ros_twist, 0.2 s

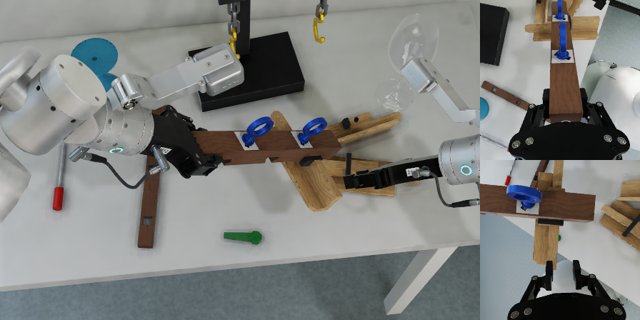R 489 -139 179, 21 69 -70, 45 -70 -56, 25. L 484 77 305, 25 -52 -82, -91 -40 -2, 34. Camera 93 53 1040, 45 -2 -89, -5 -100 0

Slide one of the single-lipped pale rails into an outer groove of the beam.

right_twist: {linear: {x: 0.048, y: -0.006, z: -0.032}, angular: {x: -0.29, y: -0.32, z: 0.58}}
right_gripper: {position: 0.025}
left_twist: {linear: {x: 0.009, y: 0.060, z: -0.020}, angular: {x: 0.02, y: 0.00, z: 0.05}}
left_gripper: {position: 0.000}
